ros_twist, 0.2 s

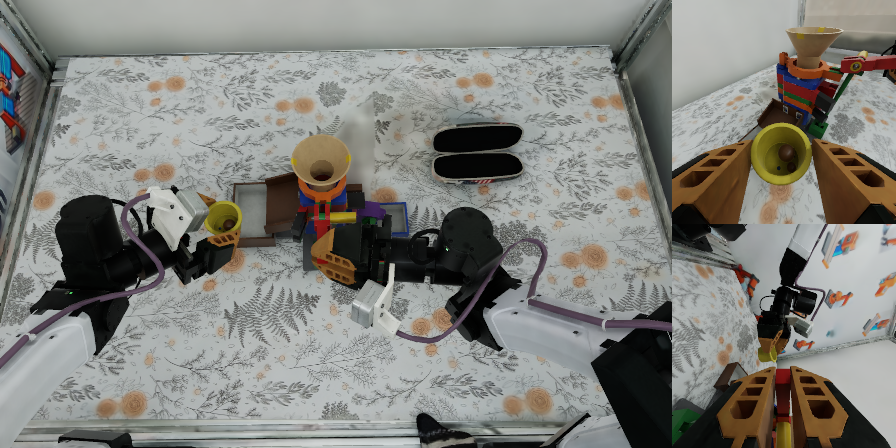R 255 20 208, 9 100 -2, 27 0 96, 12. L 330 166 154, 59 -73 -35, -78 -62 -2, 54. Camera 5 -2 845, 42 0 -91, -1 -100 -1

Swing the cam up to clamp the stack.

right_twist: {linear: {x: 0.001, y: 0.000, z: -0.003}, angular: {x: 0.00, y: -0.06, z: 0.00}}
right_gripper: {position: 0.000}
left_twist: {linear: {x: 0.000, y: 0.000, z: 0.000}, angular: {x: 0.00, y: 0.00, z: 0.00}}
left_gripper: {position: 0.043}
